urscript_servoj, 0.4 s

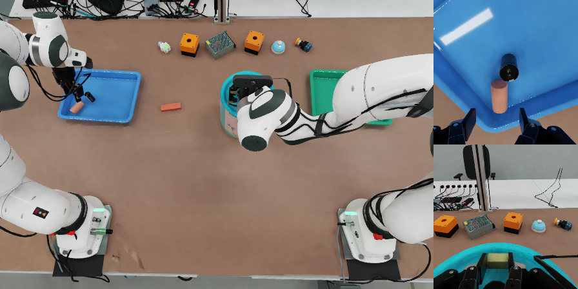R joints 28 14 30 -128 -100 124 135, 473 -90 210, 90 -3 -44, -3 -100 0, 33. L joints -22 20 29 -125 5 128 37, 480 641 82, -29 19 -94, -55 -83 0, 63. Camera -98 3 1024, 36 2 -93, 1 -100 -2
servoj([0.4909, 0.2422, 0.5176, -2.2399, -1.7505, 2.1617, 2.3565]) # right
rq_move(161) # right
servoj([-0.3814, 0.3541, 0.5013, -2.1734, 0.0897, 2.2257, 0.6454]) # left
rq_move(76) # left

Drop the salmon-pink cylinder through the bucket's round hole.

servoj([0.4909, 0.2422, 0.5176, -2.2389, -1.7506, 2.1617, 2.3566]) # right
rq_move(129) # right
servoj([-0.3769, 0.4542, 0.4823, -2.1152, 0.0919, 2.2007, 0.6325]) # left
rq_move(78) # left
